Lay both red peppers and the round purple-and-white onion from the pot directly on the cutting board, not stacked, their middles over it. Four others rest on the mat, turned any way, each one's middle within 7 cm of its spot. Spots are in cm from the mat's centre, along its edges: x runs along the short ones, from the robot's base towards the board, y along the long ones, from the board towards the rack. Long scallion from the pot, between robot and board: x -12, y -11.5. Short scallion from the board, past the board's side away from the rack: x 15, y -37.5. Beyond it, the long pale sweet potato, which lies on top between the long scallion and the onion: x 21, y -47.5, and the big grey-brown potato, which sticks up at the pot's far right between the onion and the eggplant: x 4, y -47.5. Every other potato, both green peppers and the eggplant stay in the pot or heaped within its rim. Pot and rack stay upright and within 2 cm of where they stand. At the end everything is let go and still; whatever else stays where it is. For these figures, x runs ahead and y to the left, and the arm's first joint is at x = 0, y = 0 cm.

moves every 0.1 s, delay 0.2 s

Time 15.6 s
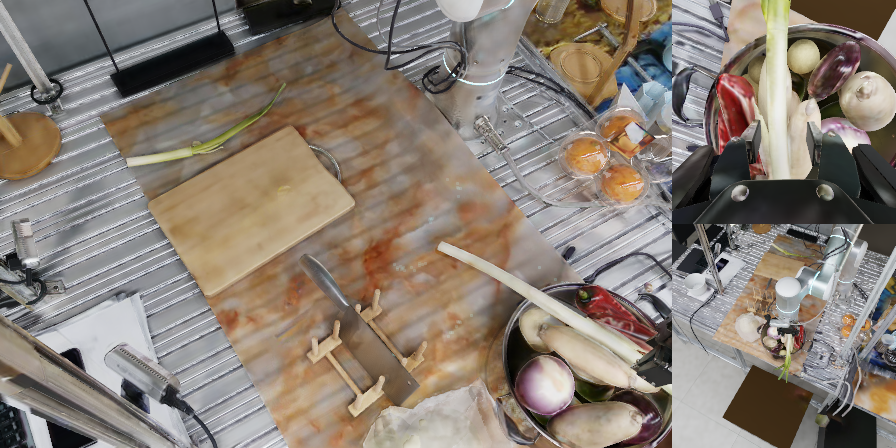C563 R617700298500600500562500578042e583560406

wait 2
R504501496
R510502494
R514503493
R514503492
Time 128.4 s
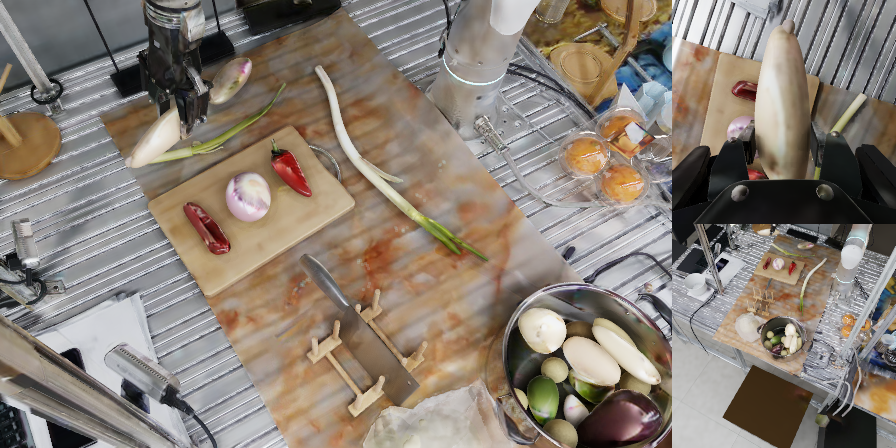C563 R444682384481596478576500435046e564554447

R495505504500501501490e497500498
R481517518500504502490e488501494
R467534538501507503490e475503488
R458551561502510504490e462506486
R459562578502512504490e453509488
R467568587502512503490e448513493
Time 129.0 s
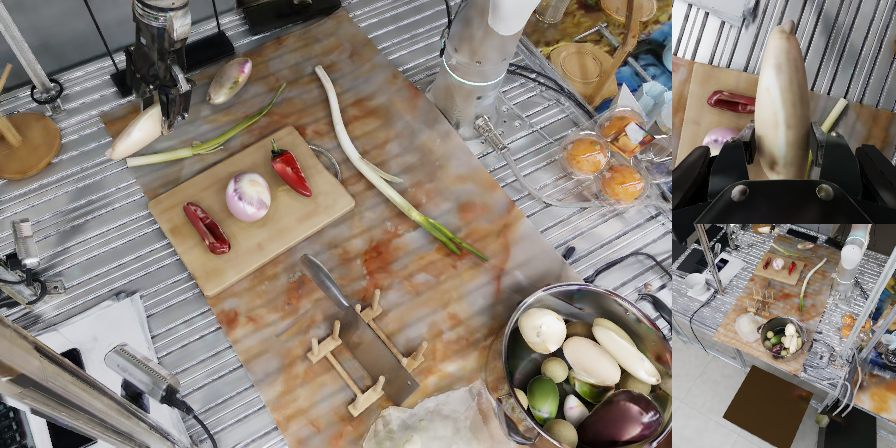C563 R429690396472594479571505429046e557555445

R477567589502512502490e448516499
R487560583502511502490e453517504
R496548567502509501490e463515507
R503532542502506500490e477510506
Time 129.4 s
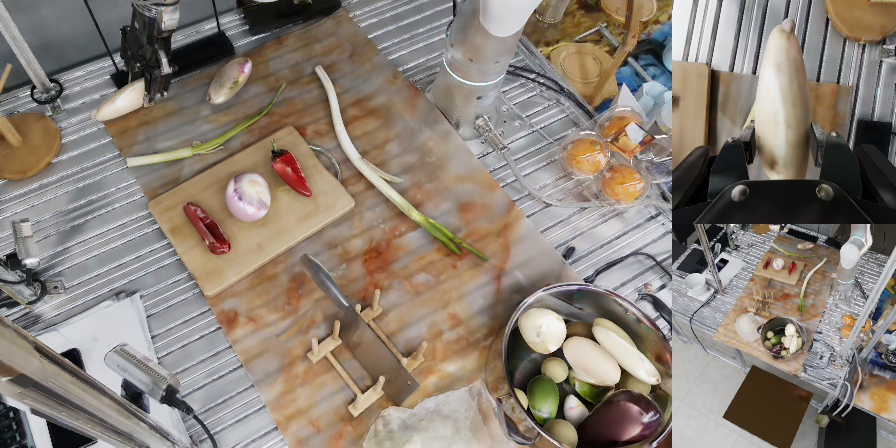C563 R416712429463592486558512420046e540559443

R504515516e490505503
R503505501
R501501497
R501501498
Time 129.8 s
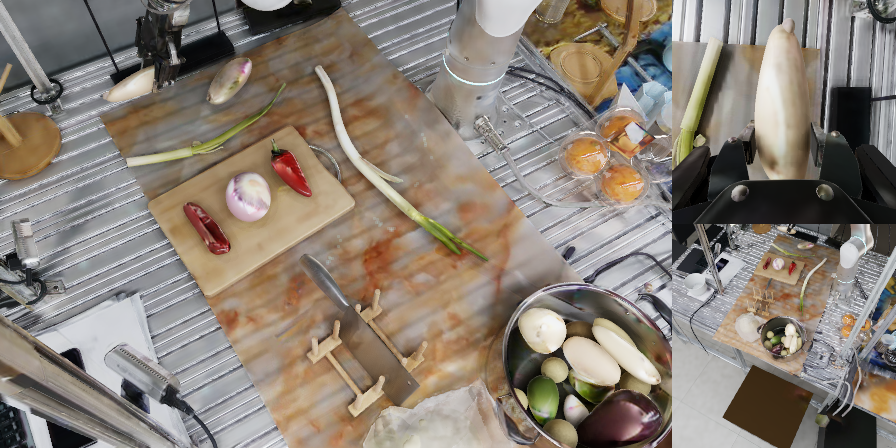C563 R417720440462592490554513417046e533562445

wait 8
R500506500
R500512500
R502517500
R502515501
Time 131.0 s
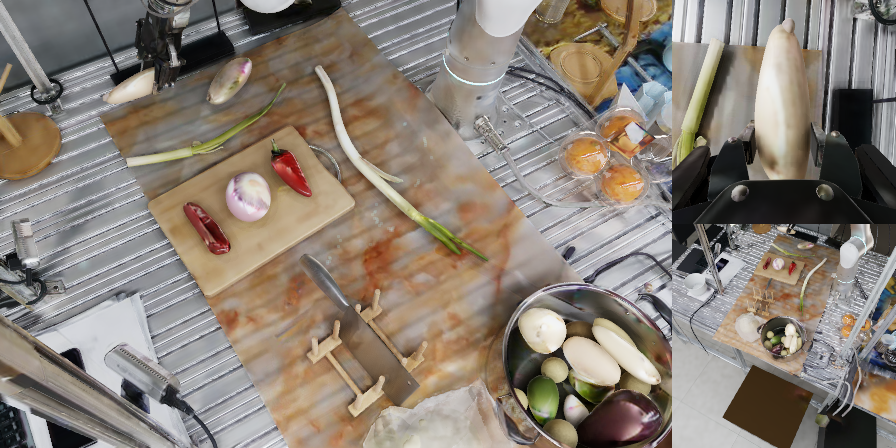C563 R416722439461592490554513417046e531563445

R502515501
R501514501
R501515501
R501514501
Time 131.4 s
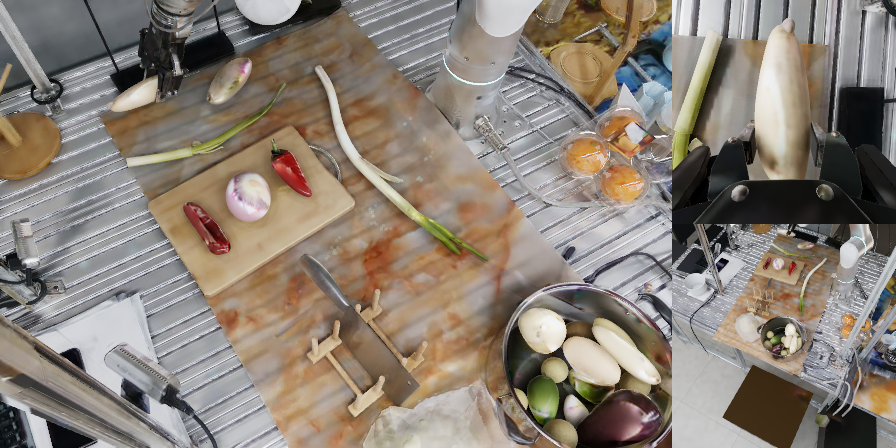C563 R417727439462592490554513417046e526566444

R500512501
R500509501
R499508502
R499508502
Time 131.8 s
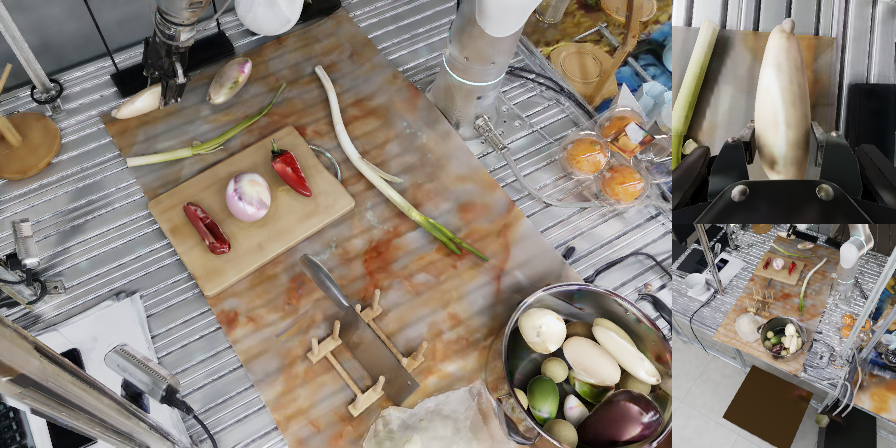C563 R417732439462592490554513417046e522568443

R500508502
R500507501
R500506501
R499505501
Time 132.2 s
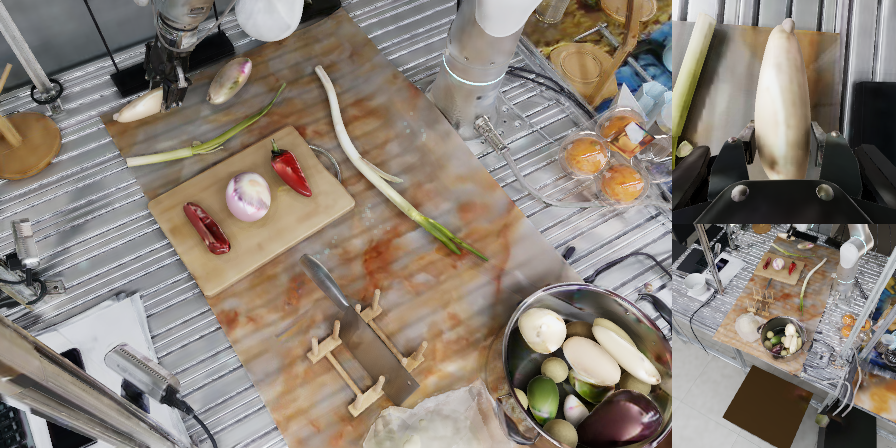C563 R417735439462592490554513417046e520570443

R499504501
R499503502
R499503502
R499503502
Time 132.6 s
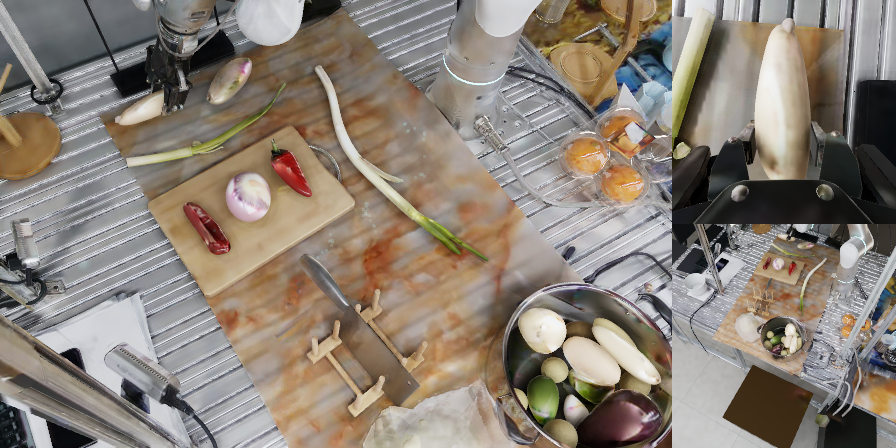C563 R417737439462592490554513417046e518571443

R499503501
R499502501
R499503501
R499503501
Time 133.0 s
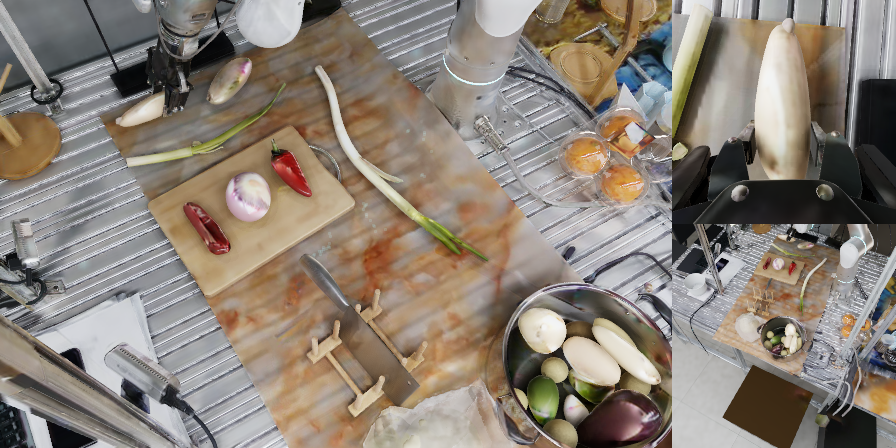C563 R417738439462592490554513417046e517571443

R500503501
R499503501
R499503502
R499503502
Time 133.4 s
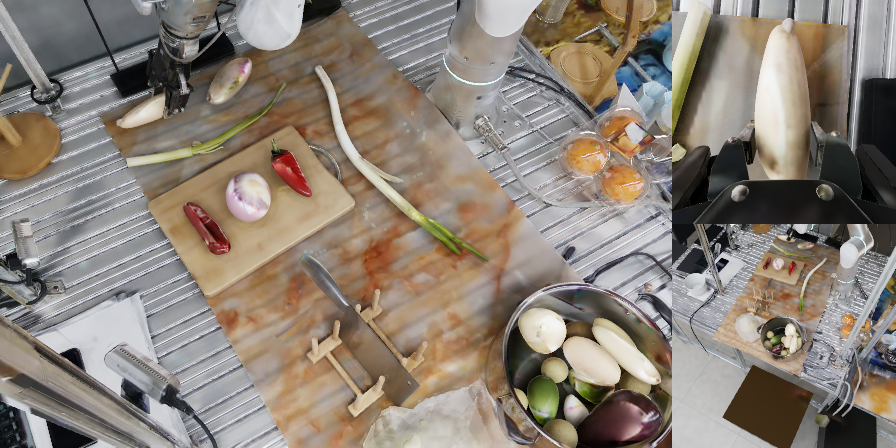C563 R417739439462592490554513417046e516572443

R499503502
R499503501
R500502501
hold
